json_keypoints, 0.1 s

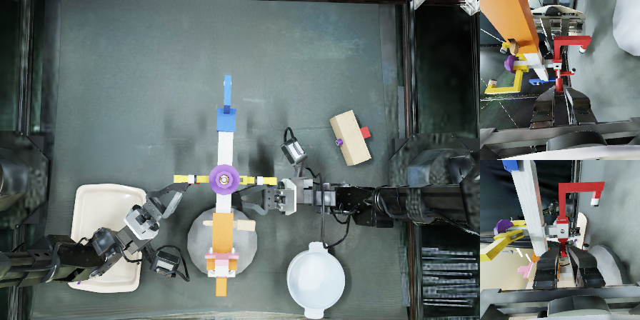R -36 -12 122, 3 100 1, -1 1 -100, 9. L -5 67 121, 61 -79 -2, 1 3 -100, 14. Camera -3 -2 699, 7 -5 -100, 0 -100 5
{"right": {"points": [-39.2, -132.4, 120.6, -35.6, -12.6, 136.7, -35.8, -12.2, 107.8]}, "left": {"points": [-78.7, 162.4, 123.3, -5.2, 67.9, 104.1, -5.4, 67.0, 138.4]}}

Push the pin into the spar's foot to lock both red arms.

{"right": {"points": [-39.3, -132.4, 120.7, -35.8, -12.6, 132.3, -36.0, -12.3, 112.3]}, "left": {"points": [-78.8, 159.6, 123.0, -5.3, 64.9, 111.3, -5.3, 64.6, 131.3]}}
